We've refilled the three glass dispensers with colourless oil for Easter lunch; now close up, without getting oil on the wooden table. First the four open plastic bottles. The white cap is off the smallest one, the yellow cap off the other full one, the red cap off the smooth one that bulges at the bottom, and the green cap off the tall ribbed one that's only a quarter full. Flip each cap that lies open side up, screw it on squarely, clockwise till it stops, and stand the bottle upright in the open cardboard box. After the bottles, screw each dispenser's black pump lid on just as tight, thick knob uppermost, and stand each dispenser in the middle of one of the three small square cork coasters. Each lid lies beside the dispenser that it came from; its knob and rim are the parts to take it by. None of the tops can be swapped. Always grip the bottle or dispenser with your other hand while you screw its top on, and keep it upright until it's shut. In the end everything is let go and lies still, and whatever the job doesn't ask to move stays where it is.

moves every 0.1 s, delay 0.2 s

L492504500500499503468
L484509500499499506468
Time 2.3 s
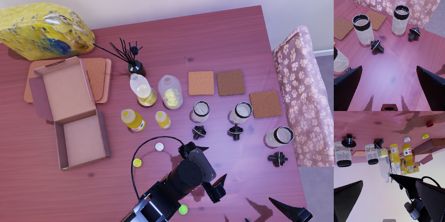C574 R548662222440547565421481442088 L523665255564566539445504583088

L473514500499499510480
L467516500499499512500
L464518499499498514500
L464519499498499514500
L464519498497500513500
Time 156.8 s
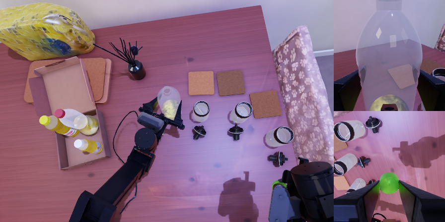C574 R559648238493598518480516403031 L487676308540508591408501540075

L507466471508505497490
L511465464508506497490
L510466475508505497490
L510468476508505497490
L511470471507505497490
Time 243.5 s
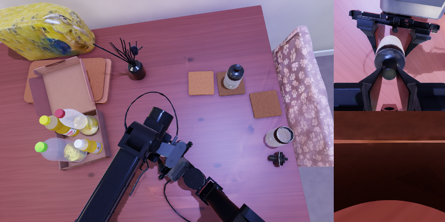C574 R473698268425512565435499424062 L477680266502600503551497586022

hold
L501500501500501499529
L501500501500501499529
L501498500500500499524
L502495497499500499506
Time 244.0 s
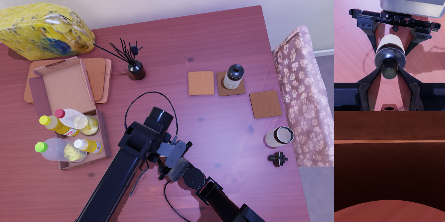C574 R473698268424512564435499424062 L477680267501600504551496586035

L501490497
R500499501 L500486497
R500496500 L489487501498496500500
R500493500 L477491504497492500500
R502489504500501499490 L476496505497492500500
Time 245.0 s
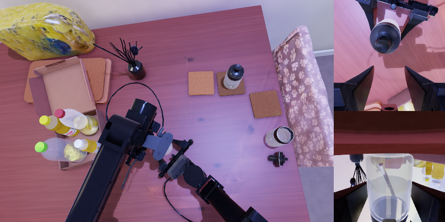C574 R475695272427515567433499426062 L468673270500600505544496590050

R517489532502508501490 L494500501499497499500
R519490536502509501490 L494500500498497499500
R514494526501507501490 L495500500499497499500
R515499525500507500490 L495501499498497499500
R516499528501507500490 L495501500498497499500
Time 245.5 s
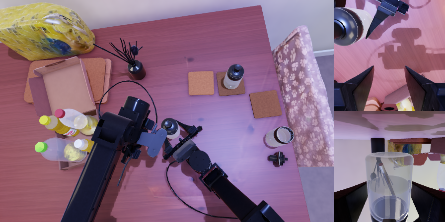C574 R484691288438513577422500437062 L464673272500600505540495592050

R519498535501509500490 L493500501499497499500
R516498527501507500490 L496501500498497499500
R515498525501507500490 L496502500498498499500
R516499528501507501490 L495501500498497499500
R520499535501509501490 L493502500498497499500
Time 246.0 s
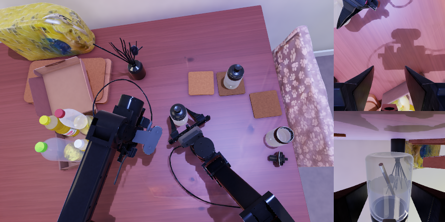C574 R490691300446514583416500446062 L461672273500600505537495593050

R518499527501508500490 L495502499498497499500
R517499526501508500490 L496502499498498499500
R515498528501508500490 L496502500498497499500
R519498534501509500490 L494501500498497499500
R518498526501508500490 L496502499498498499500
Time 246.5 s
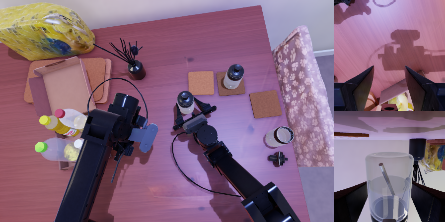C574 R497691312455513588411500455062 L458672274500600505534495594050

R518498526501508501490 L497502499498498499500
R517498529501509501490 L497502500498498499500
R520497534501510501490 L496502500498497499500
R518498525500509500490 L497502499498498499500
R517499523500508500490 L498502499
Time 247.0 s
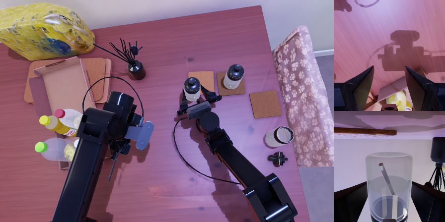C574 R505691327468513594405500468062 L455671275500600505532495595050

R513499522501507500490 L498502499498498499500
R512500522501507500490 L497502499498498499500
R514500519500507500490 L498502499
R511504514500505500490 L498502499
R507507509501503500490 L498502499498498499500
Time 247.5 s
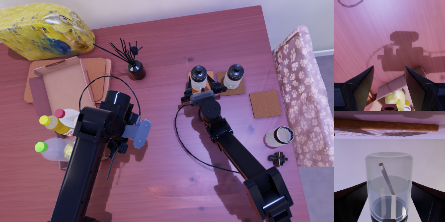C574 R510691336477513596403500477062 L453671276500600505530495595050

R504508506 L498502499498498499500
R503505504 L499502499
R502501504 L499503498
R502501503503501501490 L499502498
R502502503 L499502498
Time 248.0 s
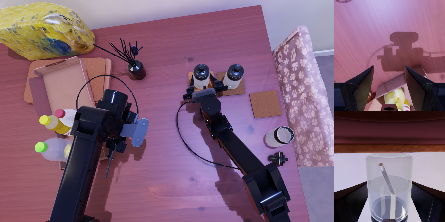C574 R512696339480515597402500480062 L452671276500600505529495596050

R502502502 L500502499
R502501502 L500502499498499499500
R502500502 L501502498
R502500502 L501503497
R502500502 L501502498
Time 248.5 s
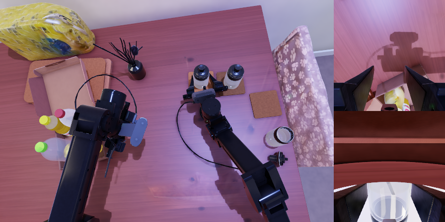C574 R512697339480513597402500480062 L451671276500600505528495596050

R502500502 L501502498
R502500501 L502502498
R502500501 L502501499
R502500501 L501501499
R502500501
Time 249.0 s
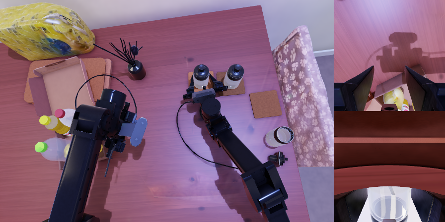C574 R512697339480513597402500480062 L451671276500600504528496596050

hold
hold
hold
hold
hold
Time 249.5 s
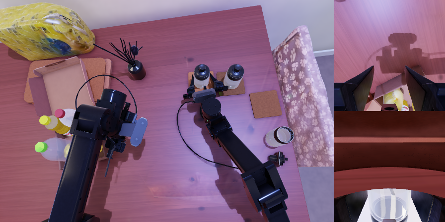C574 R513697339481512597402500481062 L451672276501600504528496596050

R500501500500500500518
R500501500500500500518
R500501500500500500516
R499508498497500499500
R500508492497500499500
R501506487
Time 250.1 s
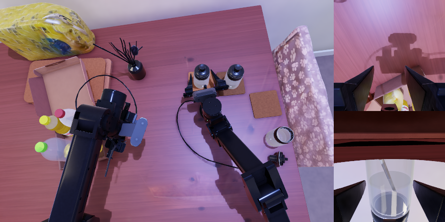C574 R513695340481510598402499481078 L451672276501600503528497596050

R503498475
R504489467
R502489477
R506490478499502504500
R513494471496504506500
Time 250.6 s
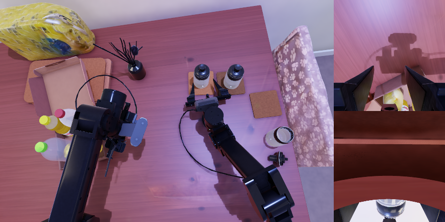C574 R515697330482513597402500481079 L451672276501600503528497596050

R510493478497504505500
R513492480496506509500
R519495475492509512500
R516495481494508510500
R517495480493508510500
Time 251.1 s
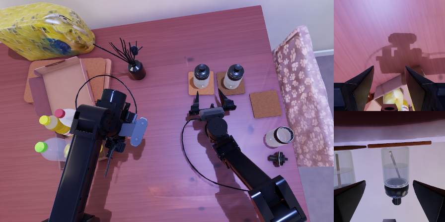C574 R520695320487518598401492489079 L451672276501600503528497596050

R521499474490509511500
R516497480493508509500
R517497479493508511500
R521500473490510512500
R516497479493508510500
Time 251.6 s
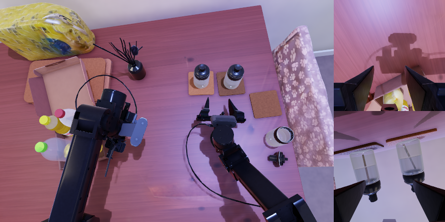C574 R529692310497527596403477504079 L451672276501600503528497596050

R517497479493509510500
R521500473490510511500
R517498479492508509500
R519498479492509510500
R523501473490510512500
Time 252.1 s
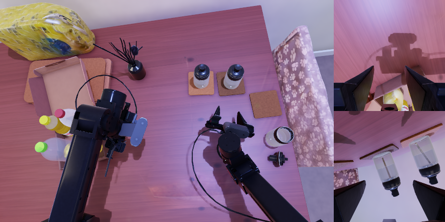C574 R538691300505539592409464520079 L451672276501600504528496596050

R518499478493508509500
R518499478492509510500
R522500472490510511500
R518498478492508509500
R518500477492508510500
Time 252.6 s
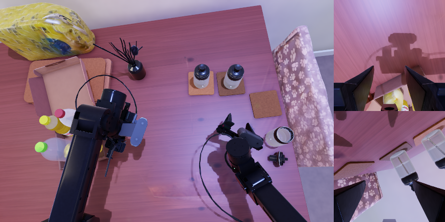C574 R546689290511551586419455537079 L451672276501600504528496596050

R521501472490509512500
R518499477492508509500
R517500476492509509500
R520500471490510511500
R517498477492508509500
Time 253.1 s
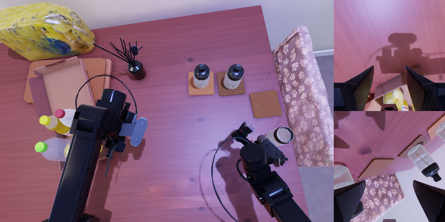C574 R555688281513562577432449553079 L451672276501600504528496596050

R518500475492508510500
R520500471490509511500
R517498477492508509500
R517499475491508509500
R520497471491510511500
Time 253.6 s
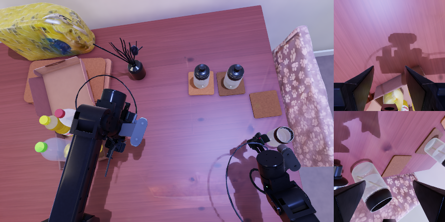C574 R564686270513573567449447568079 L451672276501600504528496596050

R516497477493508509500
R515498477492508509500
R516498475491508510500
R517496476493508509500
R513497479494506508500
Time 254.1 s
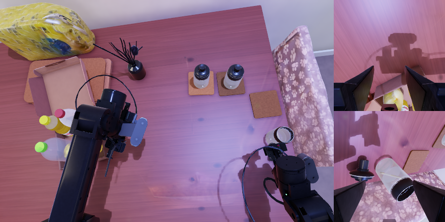C574 R574685260510583555468451581079 L451672276501600504528496596050

R510498482494505506500
R509498484495505505500
R507498487496504505500
R506497489497504504500
R504497490497503503500
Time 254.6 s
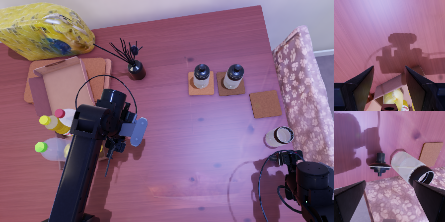C574 R579685253506588548478455586079 L451672276501600504528496596050

R504497491498503503500
R505498491498503503500
R505498491498503503500
R503498492498502502500
R501498494
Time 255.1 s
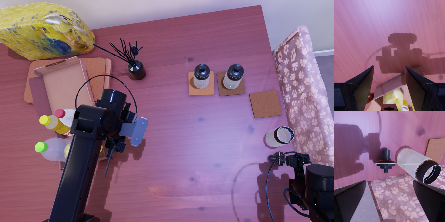C574 R581684250504590544485457589079 L451672276501600504528496596050

R500497496
R500498497
R500498497
R500498497
R500499498
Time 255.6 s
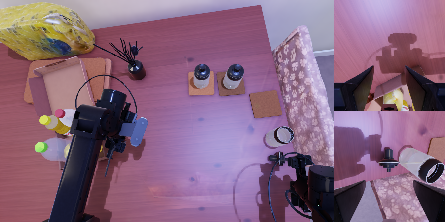C574 R582684249504590543486458590079 L451672276501600504528496596050

hold
hold
hold
R501506503500500500489
R501512506500500500489
R501524512500500500493
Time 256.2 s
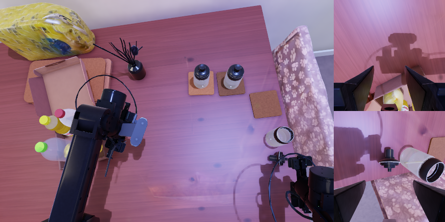C574 R582684249504590543487458590075 L451672276501600504528496596050

R501532516
R501528515
R501523514
R501520512
R501519510
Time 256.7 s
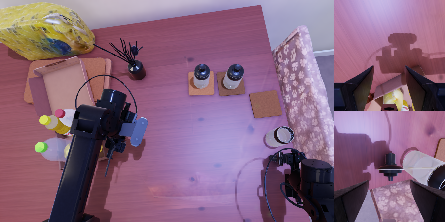C574 R582695254504590543487458590068 L451672276501600504528496596050

R501516508
R501514507
R500511505
R500510504
R500509503
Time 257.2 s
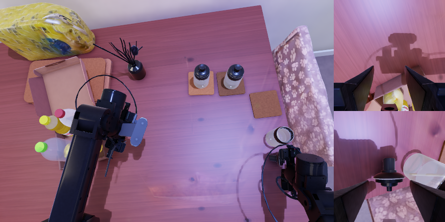C574 R583701258504590543488458590068 L451672276501600504528496596050

R500510503
R500510503
R500509503
R500506501
R500504500
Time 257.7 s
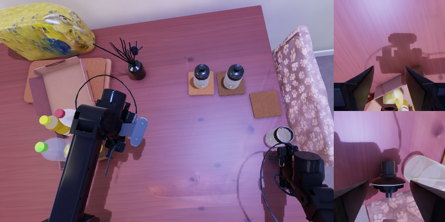C574 R583705259504590543488457590068 L451672276501600504528496596050

R500503499
R500503499
R500503499
R500503499
R500502499
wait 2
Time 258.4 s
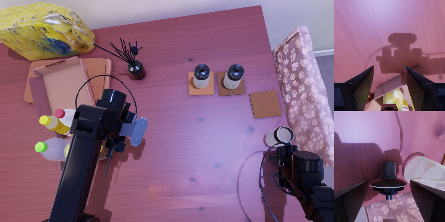C574 R583705259504590543487458590068 L451672276501600504528496596050

hold
R500501500500500500460
R500501500500500500460
R500500500500500500460
R500500500500500500460
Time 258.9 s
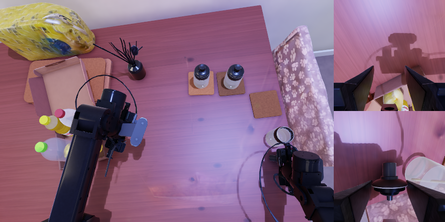C574 R583706259504590543487458590055 L451672276501600504528496596050

R500500500500500500460
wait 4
R500497498 L504500499501498498495
R500494497 L507501498502495496495
R499487493 L514500496503491491500
R499480491 L520500495504488487500
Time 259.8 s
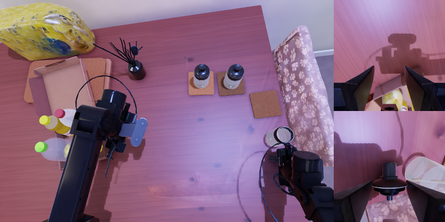C574 R583705259503590543487458590055 L452672275502600504525496597046

R490477493503499504490 L525500495505486484500
R481479495505499507490 L527500496505486482500
R469483498508499512490 L526499496504487482500
R464486499510499514490 L524499497503488483500
R470489502509499512490 L519499499502491487500
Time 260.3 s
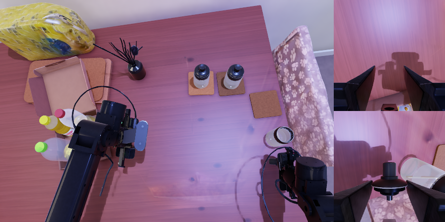C574 R577697256496588547488453587055 L461673271523597511504488599046

R471487504510500512490 L520498498501491486500
R469487504511500513490 L523498496500489483500
R464485504512499515490 L527498494499489480500
R464484505512499515490 L528498495499489480500
R464484505512499515490 L529498495498490480500
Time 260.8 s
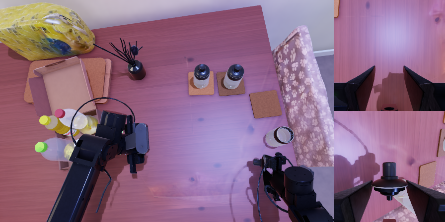C574 R562694255479578558496440580055 L471674268543589515484491598046

R464484504512499516490 L529497495497491479500
R464483504512499516490 L529496495495492479500
R464481504512499516490 L529495495494493479500
R464481504512500516490 L530495494493495479500
R465482505512500515490 L529496494493496479500
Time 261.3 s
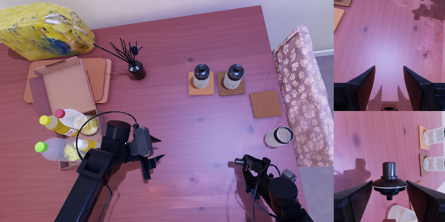C574 R547690255463564567506429571055 L482675264564575516470504595046

R466482505512500515490 L529496493492497480500
R466482505512500516490 L530495493491498480500
R468482504511500515490 L530494493490500480500
R469482504511500514490 L529495493489502481500
R476483503508500511490 L529498493489503484500
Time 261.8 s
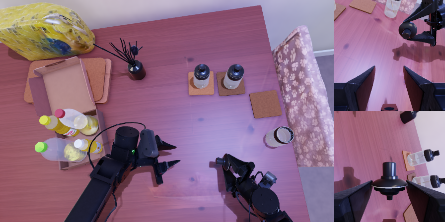C574 R531686256450544575520422559055 L495675259583555510470529591046

R482485503506500508490 L528498493489503486500
R490489503504501505490 L518497497494502491500
R493490503503501504490 L515499501498501495500
R493491502502501503490 L515501502500500497500
R493491502 L516503501
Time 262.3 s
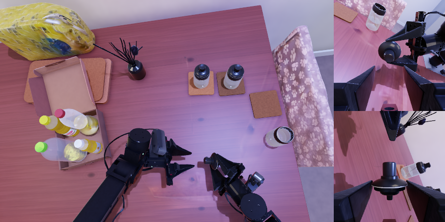C574 R522682256445532577529420553055 L506675255593537499481550585046

R494492502 L513503502
R496494502 L510503504
R497495501 L509503504
R497495501 L509503505
R496495501 L508502505
